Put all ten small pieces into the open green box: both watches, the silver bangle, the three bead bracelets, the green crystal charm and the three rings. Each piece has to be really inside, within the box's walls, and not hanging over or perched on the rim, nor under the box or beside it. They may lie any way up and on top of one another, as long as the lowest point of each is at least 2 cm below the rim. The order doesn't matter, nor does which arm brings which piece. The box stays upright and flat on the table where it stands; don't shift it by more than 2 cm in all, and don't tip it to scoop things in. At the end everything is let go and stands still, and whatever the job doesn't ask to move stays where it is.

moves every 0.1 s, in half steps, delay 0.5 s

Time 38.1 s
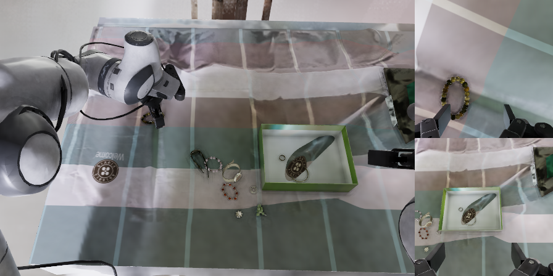C561 R592646318500589546600501497088e572599169 L457730393498600498537499407073e422602298

L497528531505508495500
L495526531503508495500
L495524531503508495500
L495524531503508495500
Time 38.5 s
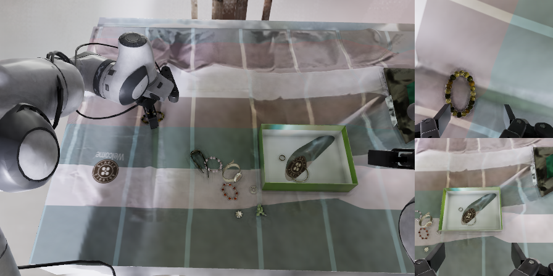C561 R592646318500589546600501497088e572599169 L453733394498600498533498405073e420604300

L497520531505506495500
L499516531505506495500
L500510528506506497500
L500508528504508497500
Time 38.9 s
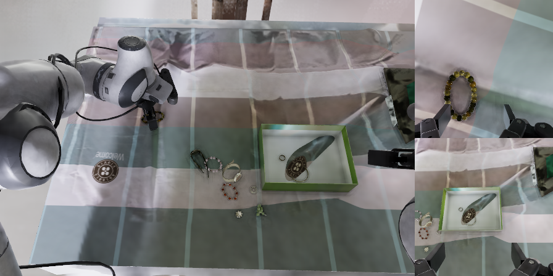C561 R592646318500589546600501497088e572599169 L452736395498600498532498405073e420606301

L500506526504508497500
L502506526504506497500
L501506522504506497500
L500506516
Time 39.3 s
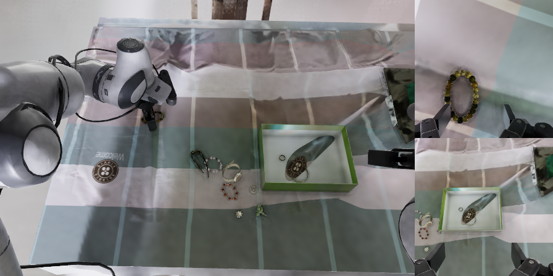C561 R592646318500589546600501497088e572599169 L451738395499600498532498405073e419607302

L501504508
L501502504
hold
hold
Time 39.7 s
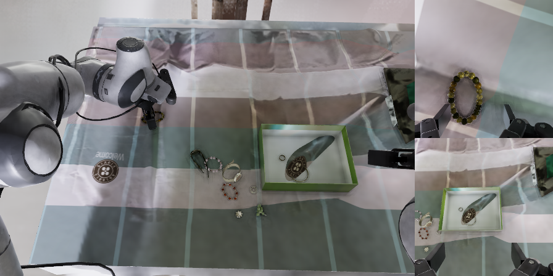C561 R592646318500589546600501497088e572599169 L451738397499600499530499405073e419608302

L500496498
L499498496
L499498496
L499498496
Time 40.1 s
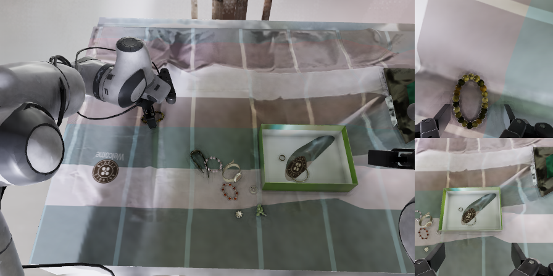C561 R592646318500589546600501497088e572599169 L451739399500600500529500404073e419609303

L499498496
L499498496
L499498496
L499498496
L499498496
L499498496
L499498496
L499498496
L499498496
L499498496
L503498506
L504496514
L507496519
L505496519
L505506517
L504514514
L504522512
L504526512
L504524512
L504520514
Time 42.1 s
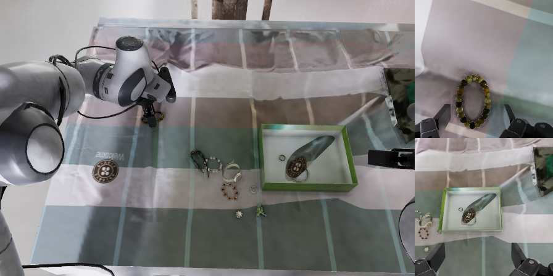C561 R592646318500589546600501497088e572599169 L451739400500600500529500404073e419610303

L504516516
L505512517
L503512518
L504512516
L504510512
